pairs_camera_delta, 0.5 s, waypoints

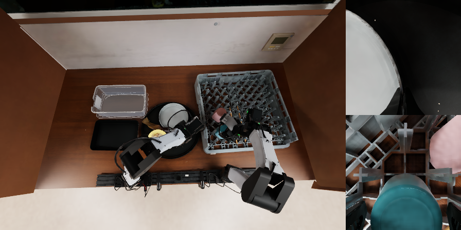R 293 83 828, -33 6 94, 66 -70 27, 81. L 65 74 900, 1 -15 99, 60 79 11, 4. Camera 895, -1 -36 -93

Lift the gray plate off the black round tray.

R: position x=+0 y=-30 z=-61 rotation rx=-0.4 ry=-0.6 rz=+1.0 grip=+1 | L: position x=-1 y=-17 z=-47 rotation rx=-0.2 ry=-0.3 rz=+0.3 grip=-4
